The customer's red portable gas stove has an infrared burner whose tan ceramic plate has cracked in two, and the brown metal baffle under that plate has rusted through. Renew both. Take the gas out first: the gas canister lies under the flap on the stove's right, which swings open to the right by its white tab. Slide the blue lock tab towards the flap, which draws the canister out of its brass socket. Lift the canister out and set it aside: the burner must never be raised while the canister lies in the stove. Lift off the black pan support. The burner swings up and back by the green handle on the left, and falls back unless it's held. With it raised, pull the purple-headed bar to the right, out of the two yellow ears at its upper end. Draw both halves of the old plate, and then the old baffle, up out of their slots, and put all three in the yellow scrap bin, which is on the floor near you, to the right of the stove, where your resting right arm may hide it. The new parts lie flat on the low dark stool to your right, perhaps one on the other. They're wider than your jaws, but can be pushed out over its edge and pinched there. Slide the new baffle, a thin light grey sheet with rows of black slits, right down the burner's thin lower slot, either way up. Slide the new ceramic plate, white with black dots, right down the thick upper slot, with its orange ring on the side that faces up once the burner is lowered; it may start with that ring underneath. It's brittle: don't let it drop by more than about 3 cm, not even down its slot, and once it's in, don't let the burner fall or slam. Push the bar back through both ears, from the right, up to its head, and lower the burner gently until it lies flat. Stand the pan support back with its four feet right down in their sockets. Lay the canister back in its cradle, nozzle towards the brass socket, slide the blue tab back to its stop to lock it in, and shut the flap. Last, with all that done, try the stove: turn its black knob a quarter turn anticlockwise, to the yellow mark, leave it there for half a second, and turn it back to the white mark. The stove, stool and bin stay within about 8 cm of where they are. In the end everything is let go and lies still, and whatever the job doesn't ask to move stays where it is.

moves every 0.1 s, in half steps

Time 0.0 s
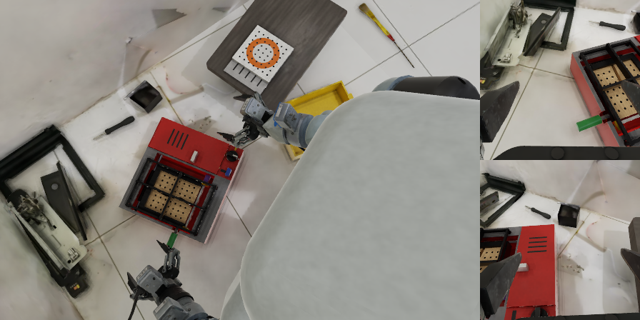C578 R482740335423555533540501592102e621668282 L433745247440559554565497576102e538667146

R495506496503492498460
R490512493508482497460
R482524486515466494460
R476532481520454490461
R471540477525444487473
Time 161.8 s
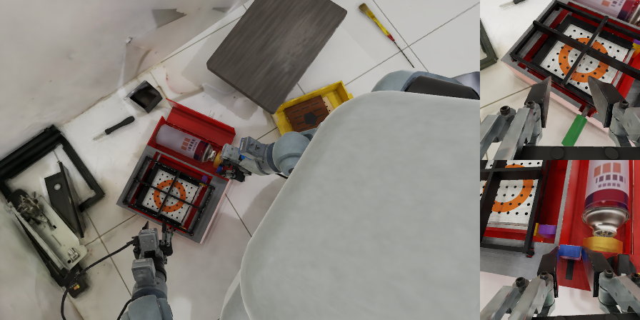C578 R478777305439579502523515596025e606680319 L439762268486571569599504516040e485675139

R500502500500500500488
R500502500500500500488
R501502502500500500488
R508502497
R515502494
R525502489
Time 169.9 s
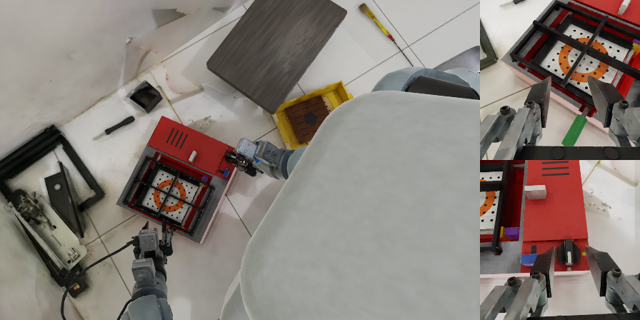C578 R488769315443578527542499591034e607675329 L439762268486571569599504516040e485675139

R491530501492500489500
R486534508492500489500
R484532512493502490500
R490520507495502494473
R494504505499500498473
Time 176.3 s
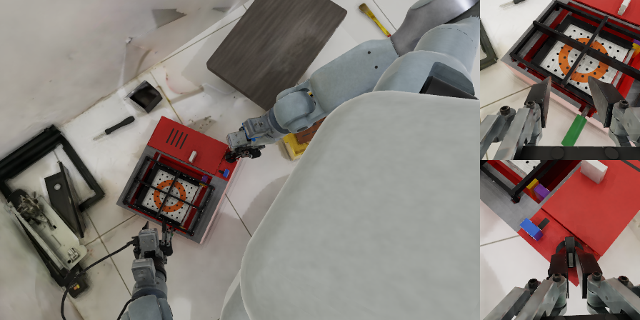C578 R486776315448584482468500595010e595661355 L439762268486571569599504516040e485675139

R499496498500548500500e534532448
R499498498498548501500
R499498498498548501500
R499498498498548501500
R500498500500548500500
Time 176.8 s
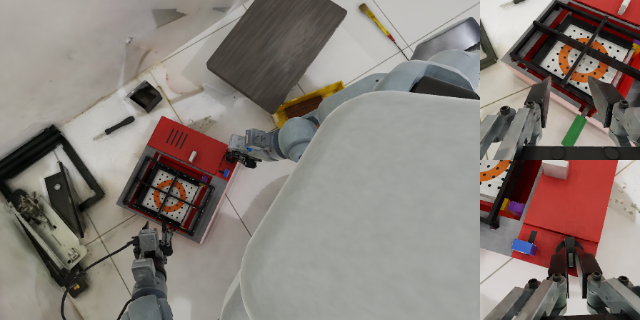C578 R486776315446584508515500599010e602671340 L439762268486571569599504516040e485675139

R499498498500542500500
R499498498498536501500
R499498498498528501500
R499498498498524501500
R499498498500516500500
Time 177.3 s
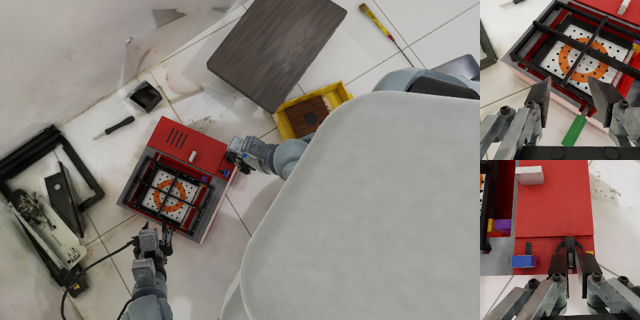C578 R486776316450584523542500591010e603679327 L439762268486571569599504516040e485675139

R499498498500508500500e497506492
R499498498498502501521e496500505
R499498498498500501521
R500498500500500500516
R505502504
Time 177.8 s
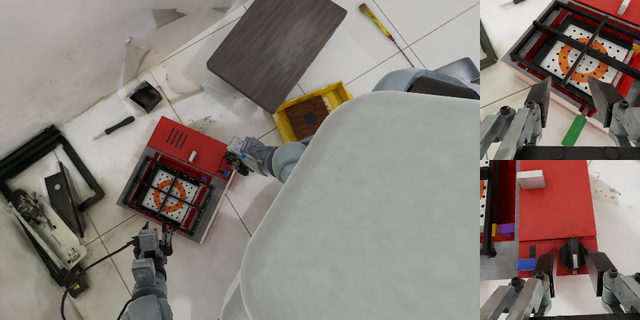C578 R486776315450583523544501590030e603680326 L439762268486571569599504516040e485675139

R505502504
R506502505
R506502505
R506504505
R506504505
R506504505
R506504505
R506504505
R506504505
R505502504
R502500503
R501500502
R501500502
R502482503
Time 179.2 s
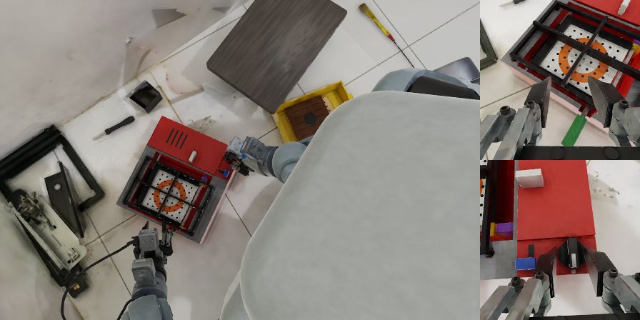C578 R486776315450583524544501590030e603679326 L439762268486571569599504516040e485675139

R502462503
R506444515506500508500
R511434529509500516500
R516450528508500514500
R511466522507500510500
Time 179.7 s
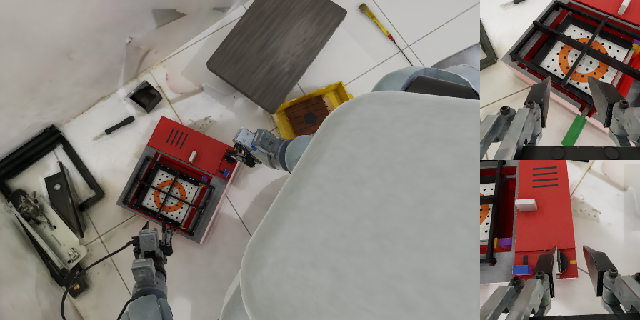C578 R488764320444578528544499590030e608672331 L439762268486571569599504516040e485675139

R507484510504500505500
R502494503
hold
hold
hold
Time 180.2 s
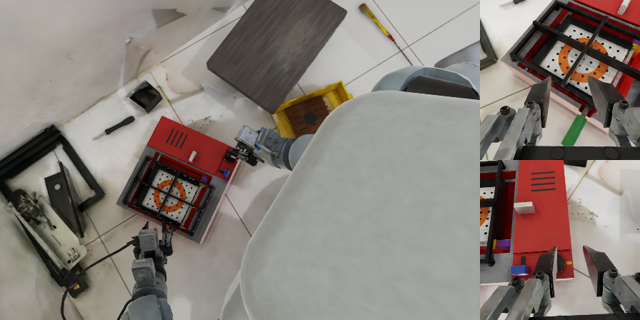C578 R489762321443577529544499590030e610670331 L439762268486571569599504516040e485675139

hold
hold
hold
hold
hold
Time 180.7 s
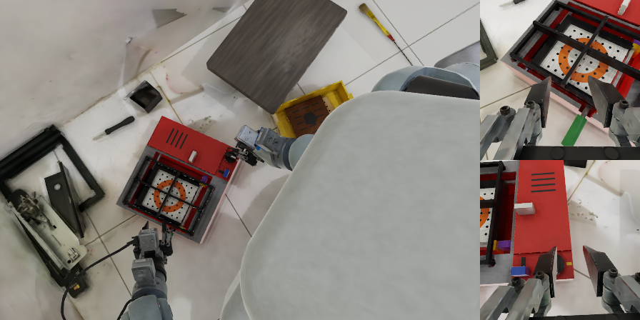C578 R488762321443576529544499590030e610670331 L439762268486571569599504516040e485675139

hold
hold
hold
hold
hold
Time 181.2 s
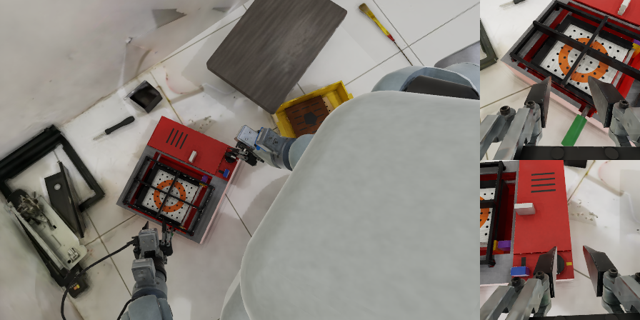C578 R488762321442576529544499590030e610670331 L439762268486571569599504516040e485675139

done
